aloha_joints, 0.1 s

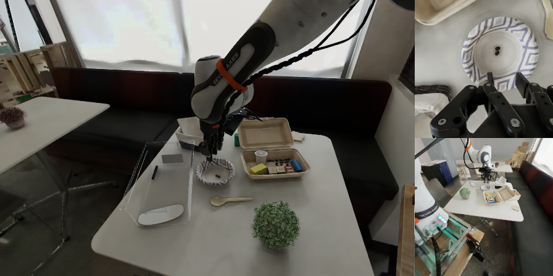R joints 7 40 -8 -101 9 142 -19, 667 -2 103, 3 0 -100, -22 98 0, 39. Camera 281 454 580, 55 -62 -56, -78 -63 -6
[0.128, 0.702, -0.142, -1.756, 0.163, 2.482, -0.333, 0.45]

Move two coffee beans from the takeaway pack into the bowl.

[0.145, 0.494, -0.158, -1.946, 0.129, 2.435, -0.317, 0.92]
